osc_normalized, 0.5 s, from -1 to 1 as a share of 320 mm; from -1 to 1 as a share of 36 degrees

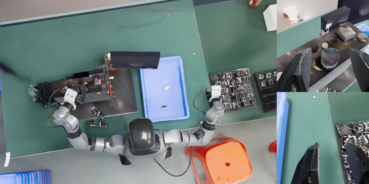R 240 -408 149, 76 -6 -65, -8 -100 0, 35. L 279 268 420, 73 -52 -45, -57 -82 2, 50. Camera -73 42 2013, 19 -3 -98, -14 -99 0

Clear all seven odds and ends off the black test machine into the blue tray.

[0.000, 0.000, 0.000, 0.000, 0.000, 0.000, 0.09, 0.021, -0.020, -0.041, 0.056, 0.068, 0.001, -0.29]
